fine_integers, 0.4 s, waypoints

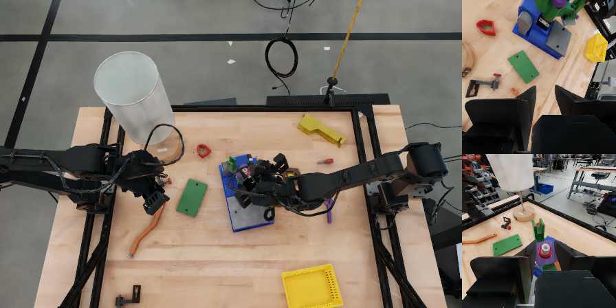R 63 -16 170, 63 59 -50, 69 -73 0, 27. L -15 218 175, -8 -53 -85, -77 -51 39, 28. Camera -271 15 1049, 40 1 -92, 1 -100 -1
6308,-1648,16995,-22730,-9008,-13028,2728,-1508,21759,17549,23355,-11283,2164,2766

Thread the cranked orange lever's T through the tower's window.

4755,-6535,19705,-22288,-9808,-10724,2710,-2729,23329,14134,25294,-12158,-174,2738
